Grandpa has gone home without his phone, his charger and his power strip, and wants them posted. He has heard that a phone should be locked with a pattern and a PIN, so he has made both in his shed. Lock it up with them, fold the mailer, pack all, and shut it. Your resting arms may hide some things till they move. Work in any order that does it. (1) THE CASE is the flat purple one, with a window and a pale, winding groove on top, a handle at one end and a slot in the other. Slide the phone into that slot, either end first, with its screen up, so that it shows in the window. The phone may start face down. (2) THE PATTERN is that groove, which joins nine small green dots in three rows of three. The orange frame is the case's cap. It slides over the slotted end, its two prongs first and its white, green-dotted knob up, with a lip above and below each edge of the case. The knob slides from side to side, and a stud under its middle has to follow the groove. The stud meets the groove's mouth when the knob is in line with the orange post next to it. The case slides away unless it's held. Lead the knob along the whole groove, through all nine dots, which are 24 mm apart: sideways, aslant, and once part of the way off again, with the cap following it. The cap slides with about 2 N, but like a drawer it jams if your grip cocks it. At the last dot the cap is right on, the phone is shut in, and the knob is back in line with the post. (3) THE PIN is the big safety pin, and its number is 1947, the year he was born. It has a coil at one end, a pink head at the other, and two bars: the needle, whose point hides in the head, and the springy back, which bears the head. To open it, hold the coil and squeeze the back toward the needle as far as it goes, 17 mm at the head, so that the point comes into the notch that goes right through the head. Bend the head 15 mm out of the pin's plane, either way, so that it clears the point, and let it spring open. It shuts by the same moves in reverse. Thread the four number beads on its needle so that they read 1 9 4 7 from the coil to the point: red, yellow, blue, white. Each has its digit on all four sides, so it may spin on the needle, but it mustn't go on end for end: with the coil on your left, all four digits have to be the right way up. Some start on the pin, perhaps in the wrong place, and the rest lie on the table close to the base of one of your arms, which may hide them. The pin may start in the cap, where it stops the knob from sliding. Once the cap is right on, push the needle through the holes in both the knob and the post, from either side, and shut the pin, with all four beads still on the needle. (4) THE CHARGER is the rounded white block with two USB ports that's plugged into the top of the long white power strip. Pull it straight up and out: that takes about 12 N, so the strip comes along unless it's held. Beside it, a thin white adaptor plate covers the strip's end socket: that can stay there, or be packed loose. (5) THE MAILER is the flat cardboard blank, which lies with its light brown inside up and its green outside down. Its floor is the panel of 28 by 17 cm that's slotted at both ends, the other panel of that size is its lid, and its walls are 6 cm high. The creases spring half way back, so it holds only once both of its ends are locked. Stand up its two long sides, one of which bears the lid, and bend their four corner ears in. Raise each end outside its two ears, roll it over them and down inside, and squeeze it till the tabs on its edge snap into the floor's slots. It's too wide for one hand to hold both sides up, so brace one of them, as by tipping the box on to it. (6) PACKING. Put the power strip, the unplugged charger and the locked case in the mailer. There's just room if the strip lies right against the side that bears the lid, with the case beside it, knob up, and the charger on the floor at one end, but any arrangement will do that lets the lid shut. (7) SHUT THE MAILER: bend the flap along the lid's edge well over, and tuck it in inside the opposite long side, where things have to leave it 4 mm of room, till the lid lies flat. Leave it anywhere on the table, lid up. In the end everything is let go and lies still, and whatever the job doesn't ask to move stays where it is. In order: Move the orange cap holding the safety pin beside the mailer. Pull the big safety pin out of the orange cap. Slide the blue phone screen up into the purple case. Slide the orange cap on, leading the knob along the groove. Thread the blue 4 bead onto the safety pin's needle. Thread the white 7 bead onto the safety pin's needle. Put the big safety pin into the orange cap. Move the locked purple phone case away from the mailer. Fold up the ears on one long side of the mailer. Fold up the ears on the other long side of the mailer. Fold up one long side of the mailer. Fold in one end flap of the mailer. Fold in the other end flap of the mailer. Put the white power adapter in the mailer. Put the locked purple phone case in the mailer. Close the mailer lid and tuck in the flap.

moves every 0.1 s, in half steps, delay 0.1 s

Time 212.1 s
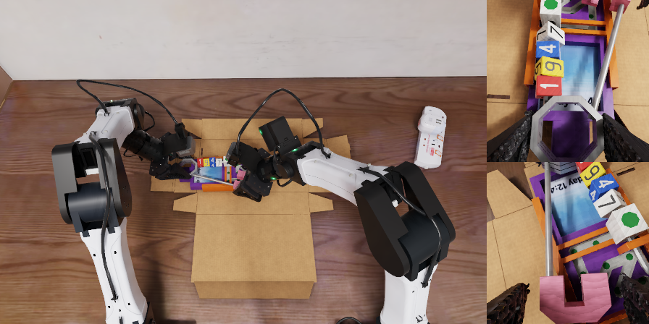C561 R499694344439577516532505595071 L468696353566575495503491400052

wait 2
R499500498500500500460
R499500498500500500460
R499500498500500500460
R499500498500500500460
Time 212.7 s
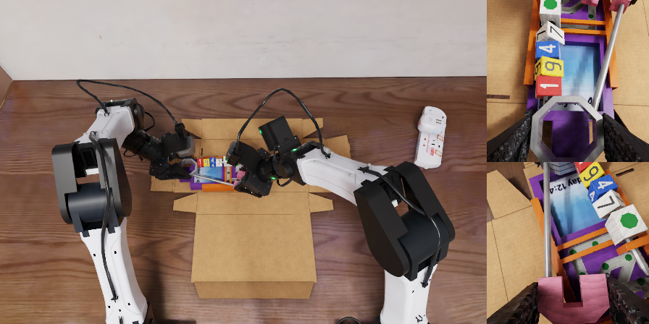C561 R499694344439577517532505595049 L468696353566575495503491400052

R499500498500500500460
R499500498500500500460
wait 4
R501488504497494490490
R500478510495488479490
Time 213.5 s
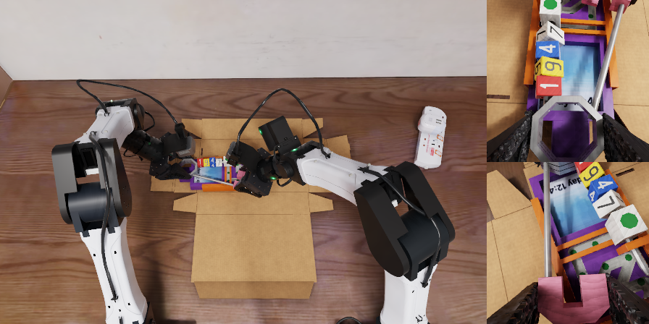C561 R499693344440579516531505595049 L468696353566575495503490400052

R500470517494482475490
R500472520497478475490
R498484528499472486490
R498496534503466498490
